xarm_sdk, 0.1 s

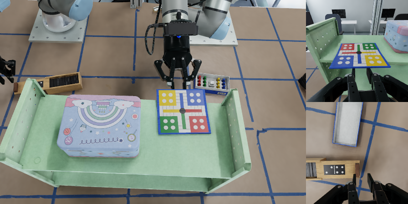R 398 -470 89, 0 1 -100, 21 -98 0, 30. L 553 139 272, 92 4 -40, 4 -100 -1, 30. Camera 889 38 807, -49 5 -87, 1 100 5
right.set_servo_cartesian([398.0, -469.8, 89.0, -179.7, -0.1, 12.3])
right.set_gripper_position(286)
left.set_servo_cartesian([552.9, 138.8, 272.1, -179.1, -66.5, 1.7])
left.set_gripper_position(295)

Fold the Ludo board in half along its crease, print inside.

right.set_servo_cartesian([398.0, -469.6, 89.1, -179.7, -0.1, 12.3])
left.set_servo_cartesian([574.1, 140.3, 316.1, -179.8, -62.2, 2.4])
left.set_gripper_position(286)
